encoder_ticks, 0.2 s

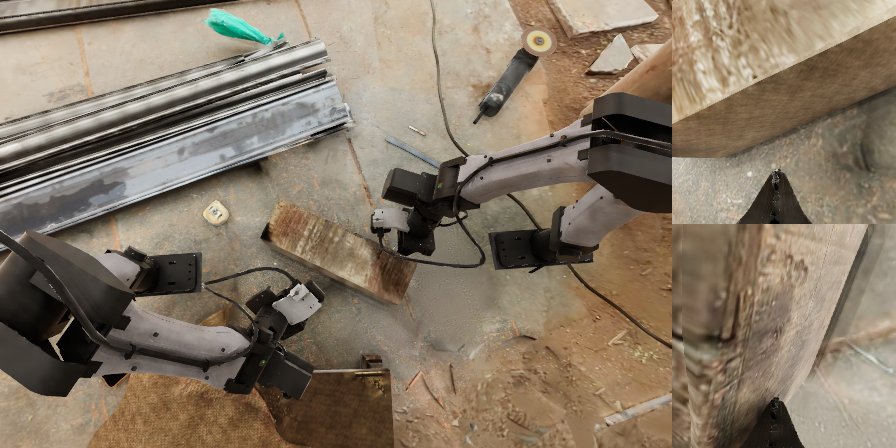R joints 70 107 44 -22 -30 -5, 16 -123 91, -44 22 -87, 86 -19 -48, 0. L joints -123 108 49 -35 -45 -67, -43 123 133, 61 -34 -71, -72 -61 -33, 0. Camera -88 65 828, 24 -6 -97, -8 -100 4
2846,3271,2545,1794,1710,1993,0,652,3275,2606,1647,1540,1281,0

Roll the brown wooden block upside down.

2886,3254,2533,1863,1643,2012,0,643,3269,2590,1677,1521,1244,0
